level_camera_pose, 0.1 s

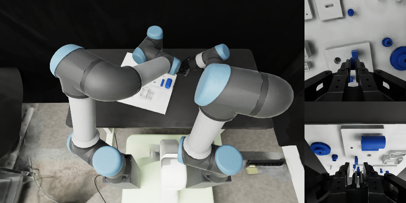R 131 891 667, -64 74 19, -30 -1 -95, 24. L -4 927 702, -1 100 0, 46 1 89, 9. Camera 1025, -2 89 46, 100 2 0
R533723417436574519470499405024 L499732426499600500546501589009

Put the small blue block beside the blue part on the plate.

L505737425500600500531500595000
